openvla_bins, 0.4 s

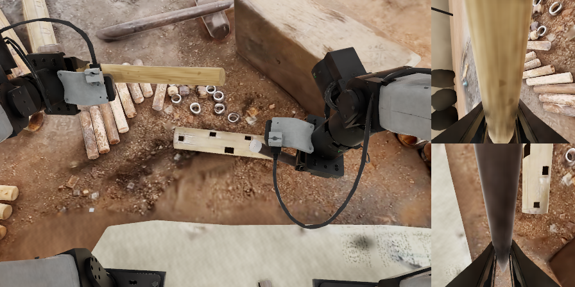R 163 36 583, -22 40 89, 15 -89 44, 19. L -245 -133 574, 25 -44 86, 7 90 44, 34. Camera 666, -2 -43 -90

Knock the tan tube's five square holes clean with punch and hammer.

135 147 140 113 182 86 0 105 213 161 35 86 127 0
